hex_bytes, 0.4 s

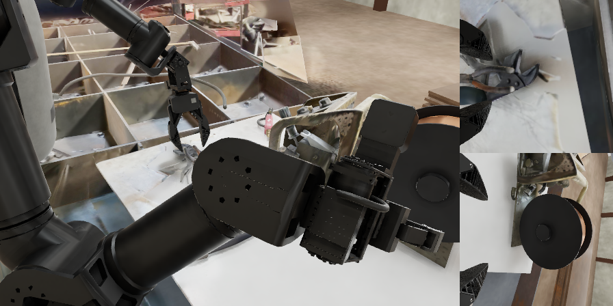R 240 392 455, 54 57 62, 77 -3 -64, 92. L -112 608 1034, 16 95 -26, 93 -6 37, 62. Camera 641, 0 52 86, 100 0 0

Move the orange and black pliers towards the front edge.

8008008008008008000008187FC84E8008008005B6
